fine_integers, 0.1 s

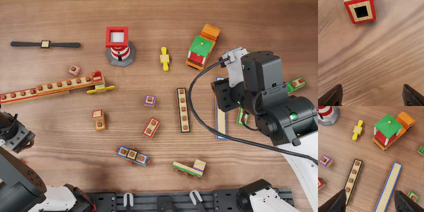R 289 -150 265, 60 21 -77, 33 -94 0, 49. L 202 427 79, -7 1 -100, 62 78 -4, 61. Camera 27 25 885, 31 -2 -95, -3 -100 1
28877,-15009,26513,-28099,-4743,-10177,4856,20235,42698,7856,-10122,-29002,206,6070

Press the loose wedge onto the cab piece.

28854,-14994,26500,-28101,-4753,-10163,4960,15091,45368,7791,-7567,-28988,-446,6118
